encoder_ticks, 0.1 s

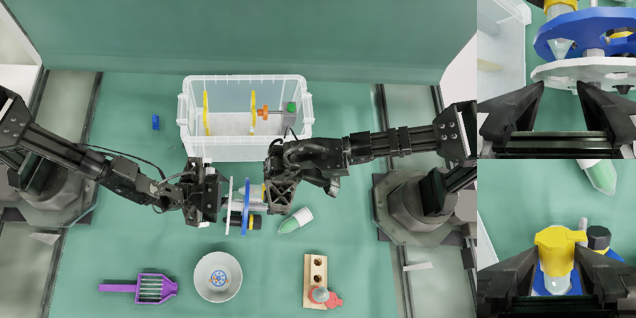R joints 1 5 18 0 62 -180, -4 -86 105, 1 9 -100, -100 -1 -1, 36. L joints -14 5 35 74 27 -65, -10 25 111, 30 -69 -66, -91 -2 -40, 34. Camera -281 -12 924, 40 1 -92, 5 -100 1
2062,2100,2256,2044,2748,4,36,1894,2102,2451,2889,2359,1305,34

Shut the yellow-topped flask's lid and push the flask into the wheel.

2061,2113,2238,2046,2751,4,0,1894,2102,2451,2889,2359,1305,34
